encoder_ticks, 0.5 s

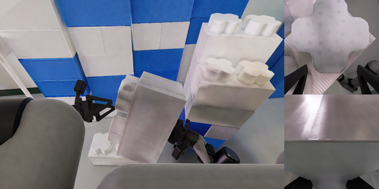R joints 37 35 -4 -129 -48 -50 -9, 352 -7 558, 45 88 11, 32 -28 91, 25. L joints -7 104 -35 -127 105 13 -67, 367 171 644, 24 -97 4, -43 -7 90, 75. Torso joints 277. Base. Camera 63 62 1013, 70 0 -72, 1 -100 0
2465,2445,2006,577,1497,1478,1946,25,1971,3229,1646,606,3240,2197,1288,75,277,0,0,2048

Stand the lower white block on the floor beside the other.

2465,2445,2006,577,1497,1478,1946,0,1970,3202,1646,580,3240,2193,1345,76,277,0,0,2048
